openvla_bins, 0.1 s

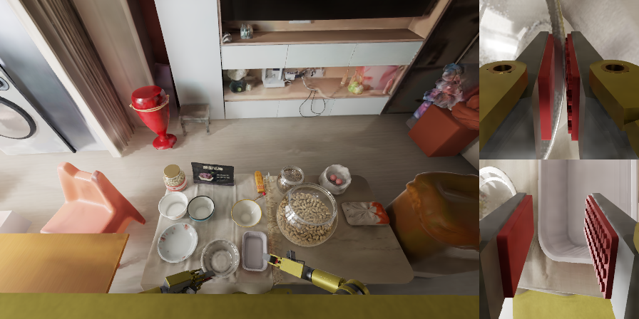R 119 399 840, -56 12 82, 76 47 45, 27. L -124 484 866, 70 10 71, -33 93 19, 5. Base. Camera 1022, 0 -66 -75

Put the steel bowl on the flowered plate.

128 128 128 128 128 128 84 128 128 128 128 128 128 0 128 128 128
